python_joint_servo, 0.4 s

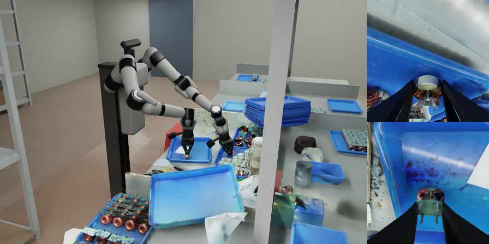R joints -47 39 -64 -94 -60 -56 -62, 375 -106 48, -1 -5 -100, -27 96 -5, 33. L joints -47 -10 -41 -30 -80 -24 -57, 581 21 18, 23 13 -96, -50 87 0, 40. Camera 902 -1662 823, -31 89 -34, 94 33 0
right.servo_j([-0.829, 0.673, -1.123, -1.649, -1.041, -0.972, -1.079])
right.gripper.move(0.033)
left.servo_j([-0.827, -0.170, -0.718, -0.528, -1.402, -0.426, -1.002])
left.gripper.move(0.040)

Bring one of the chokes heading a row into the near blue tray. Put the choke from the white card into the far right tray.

right.servo_j([-0.828, 0.673, -1.123, -1.649, -1.042, -0.972, -1.078])
right.gripper.move(0.046)
left.servo_j([-0.822, -0.171, -0.702, -0.535, -1.420, -0.430, -1.007])
left.gripper.move(0.055)
